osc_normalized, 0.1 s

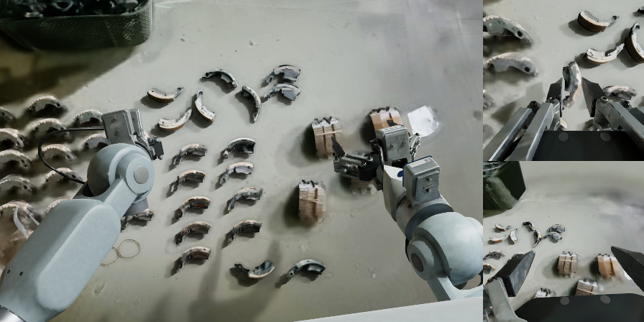R 413 -197 219, 79 15 -59, 17 -98 -1, 101. L 484 191 64, 45 -1 -89, 8 -100 5, 25. Camera 113 43 1194, 27 -3 -96, -12 -99 0

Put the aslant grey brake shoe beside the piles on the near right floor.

[0.000, 0.000, 0.000, 0.000, 0.000, 0.000, -1.00, -0.016, -0.014, 0.017, -0.004, 0.000, -0.003, 1.00]
